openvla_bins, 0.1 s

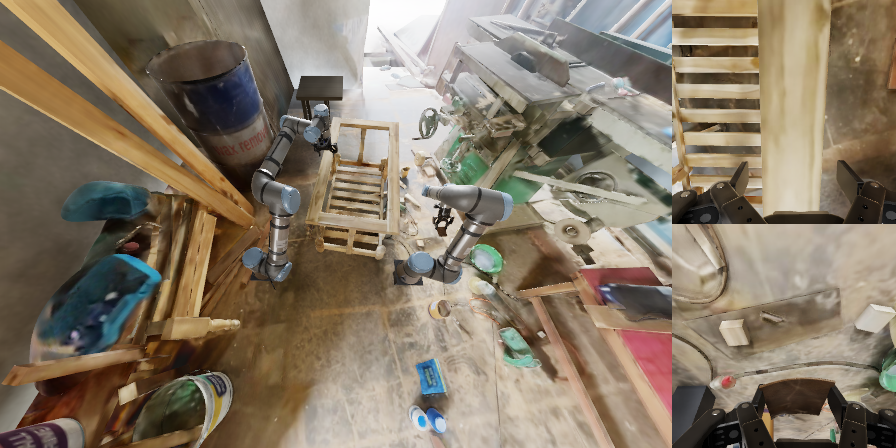R 765 34 1370, 4 91 42, 100 -2 -5, 66. L -61 -445 1239, 5 44 90, -99 -11 11, 87. Camera 1390, -1 -49 -87

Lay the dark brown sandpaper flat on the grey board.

130 129 130 127 127 127 161 128 128 128 128 128 128 254
